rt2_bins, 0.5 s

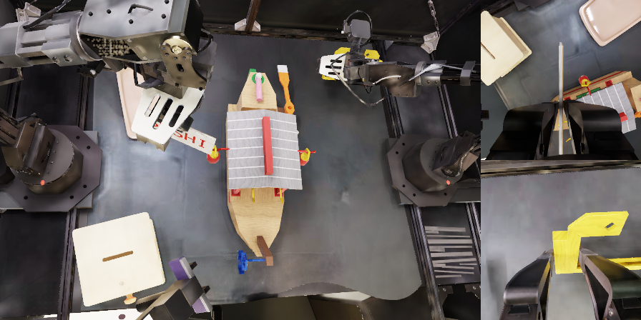R 285 -224 68, 61 0 -79, -1 -100 -1, 26. L -37 191 370, 1 1 -100, 91 -41 1, 3. Camera -255 197 861, 31 -18 -93, -4 -98 18

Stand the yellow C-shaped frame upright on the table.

0 123 122 128 131 63 127 255 128 128 128 128 128 128 255
